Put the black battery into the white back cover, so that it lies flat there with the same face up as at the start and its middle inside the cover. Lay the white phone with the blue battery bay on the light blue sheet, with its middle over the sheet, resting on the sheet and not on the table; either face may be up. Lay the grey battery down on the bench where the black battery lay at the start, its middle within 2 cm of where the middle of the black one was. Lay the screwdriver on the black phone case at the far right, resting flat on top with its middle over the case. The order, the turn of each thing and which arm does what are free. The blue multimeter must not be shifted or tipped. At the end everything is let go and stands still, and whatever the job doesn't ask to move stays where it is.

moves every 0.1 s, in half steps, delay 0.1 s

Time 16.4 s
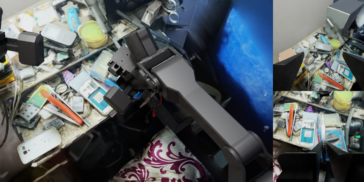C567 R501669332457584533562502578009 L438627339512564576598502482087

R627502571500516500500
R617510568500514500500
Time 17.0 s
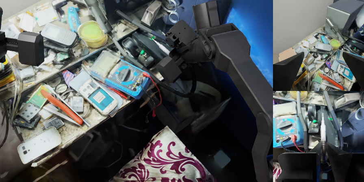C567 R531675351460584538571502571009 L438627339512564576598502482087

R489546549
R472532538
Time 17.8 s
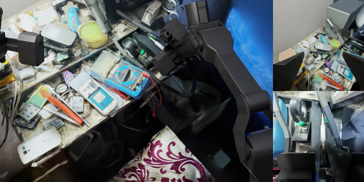C567 R528686361460584538570502571017 L438627339512564576598502482087

hold
hold
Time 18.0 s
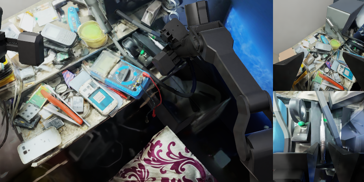C567 R528686361460583538571501571022 L438627339512564576598502482087

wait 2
R507482492 L502514490493498502500
R514466482 L504528480485496500500
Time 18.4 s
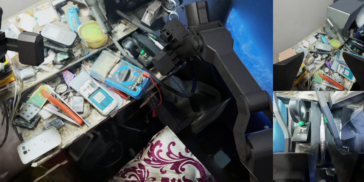C567 R528685361460583538571502571021 L438628339512564576598503482087

R533444459 L506556462471494502500
R552430445 L510578446461490502500
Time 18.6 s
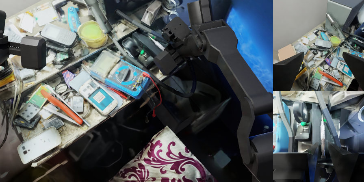C567 R530681359460583538571502570021 L438631336511569572599502483087

R565426429 L513596434452488503489
R573432419 L513602430445488502489
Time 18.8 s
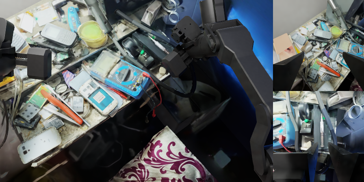C567 R536673353460583538571502570021 L439639330507579561599501487082

R573446419 L513604428445488504500
R566454425498498499500 L513602428447488505500
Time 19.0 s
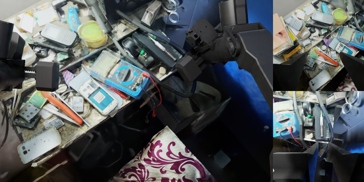C567 R543666345460583539571502570021 L440650323504589545600500491076

R552462439 L514602437452490503490
R544470448 L510600446457492500493
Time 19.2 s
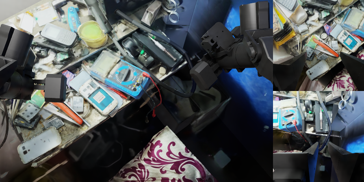C567 R550661339460583538571502571021 L442660316500596528600501495072

R528480466 L510594459466496499500
R520488478 L508586469474498501500
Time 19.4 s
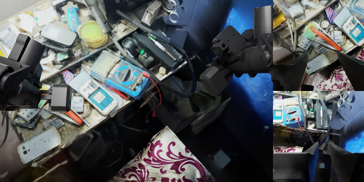C567 R554658334460583538571502571021 L443670310500599514600501497067

R508496490 L505570481480498501500
R501500496 L503558486485498500500
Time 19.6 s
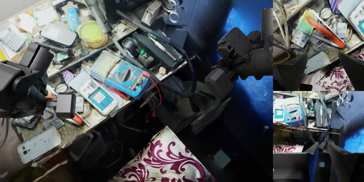C567 R555657332460583538571502571021 L443679307499600504600502498067

L504538491492500499500
L503526493494500500500
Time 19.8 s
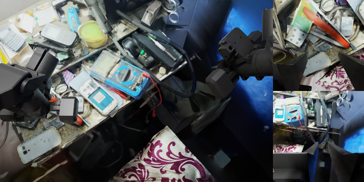C567 R555657332460583538571502571021 L443683306499600501600501498067

L501512498
hold
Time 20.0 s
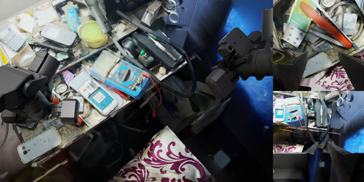C567 R555657332460583538571502571021 L443685305499600499600501498067

hold
hold
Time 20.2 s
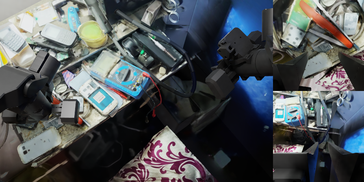C567 R555657332460583538571502571021 L443685305499600499600501498067

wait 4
L502510501
L504524501503500499500
L503534499
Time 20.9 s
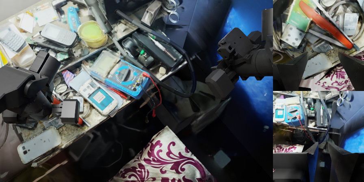C567 R555657332460583538571502571021 L444687305499600500600501498067

L502534501
L500528500
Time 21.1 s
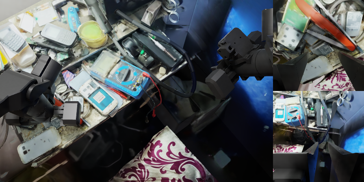C567 R555657332460583538571502571021 L444690305499600500600501498067

L498524499
L500518500
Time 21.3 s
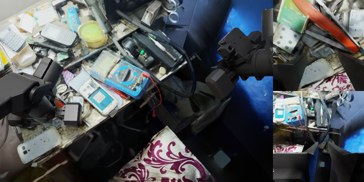C567 R555657332460583538571502571021 L444693305499600500600501498067

L500514500
L500506500500498500485
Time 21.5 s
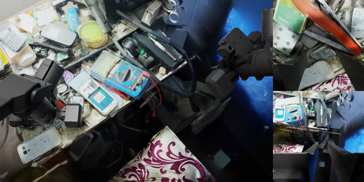C567 R555657332460583538571502571021 L444694306499600500600501498067

L498502499500498500485
L499502497500500500494
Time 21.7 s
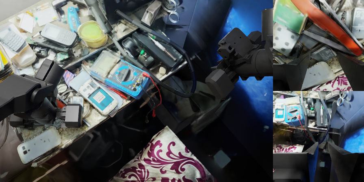C567 R555657332460583538571502571021 L444695306499600500600501499058

hold
hold
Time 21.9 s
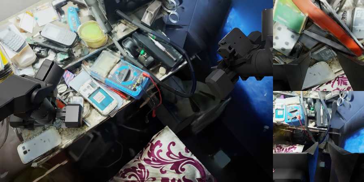C567 R555657332460583538571502571021 L444695306499600501600501499057

hold
L500500500500500500506
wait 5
L500496500513500499500
L500494500527500498500
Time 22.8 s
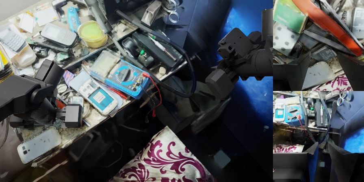C567 R555657332460583538571502571021 L444695305500600503600500499057

L500492500536500497500
L501490503539500498500
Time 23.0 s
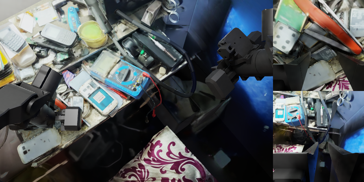C567 R555657332460583538571502571021 L444694305501599512600500498057

L502490512526500499500
L502492518509500499500
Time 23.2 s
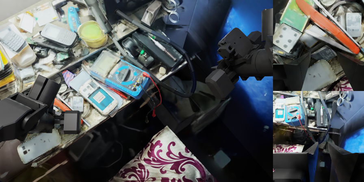C567 R555657332460583538571502571021 L444693306501597524600499498057

L501490524
L501490526
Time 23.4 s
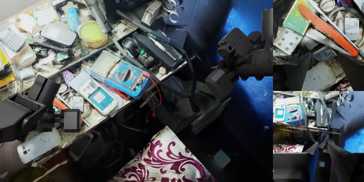C567 R555657332460583538571502571021 L444693308501597526600499499057

L502476518491500501500
L501462509480500503500
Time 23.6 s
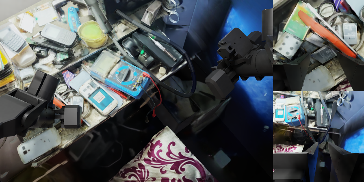C567 R555657332460583538571502571021 L444691310501597526600499499057

L490464477473502502500
L479472451473504502500
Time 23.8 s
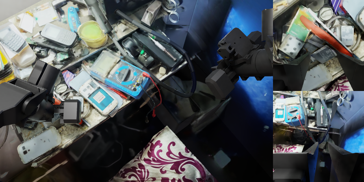C567 R555657332460583538571502571021 L444688310500598517600500499057

L475486437480506503500
L474494430484506502500
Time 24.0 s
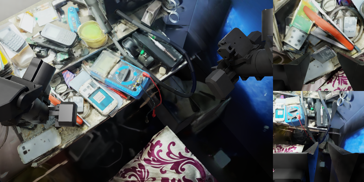C567 R555657332460583538571502571021 L442685304500600509600500497057

L474508434488506502500
L477514444489506500500
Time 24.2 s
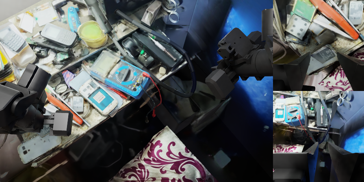C567 R555657332460583538571502571021 L439685297499600504600501495057

L488522470494504500500
L497526490
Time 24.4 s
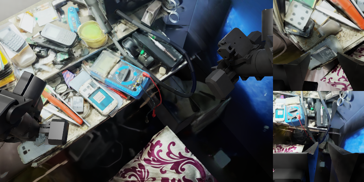C567 R555657332460583538571502571021 L437687292499600499600500492057

L500522500
L500516500
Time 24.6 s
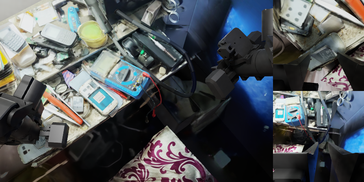C567 R555657332460583538571502571021 L437689292500600500600500492057

L500508500500500500514
L500502500500500500514
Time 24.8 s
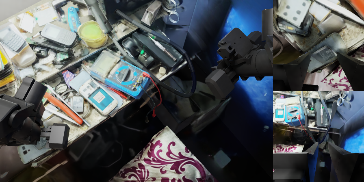C567 R555657332460583538571502571021 L437690292500600500600500492059

L500500500500500500509
hold
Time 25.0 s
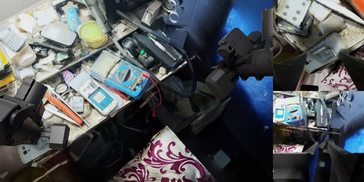C567 R555657332460583538571502571021 L437691292500600500600500492071

hold
hold
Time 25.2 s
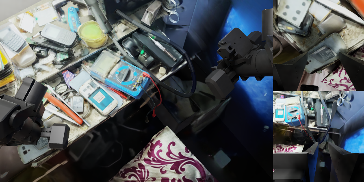C567 R555657332460583538571502571021 L437691292500600500600500492069

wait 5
L500482500
L500466500
L511448515503512499500
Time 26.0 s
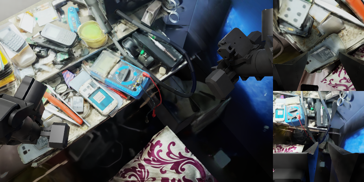C567 R555657332460583538571502571021 L437688292500600500600500492069

L521440528505526498500
L538460551508548497500
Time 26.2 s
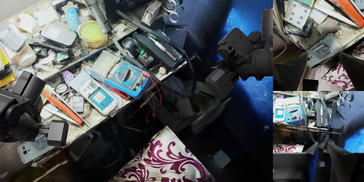C567 R555657332460583538571502571021 L438683294500600501599500488069

L549484567510562497500
L556496576512568496500
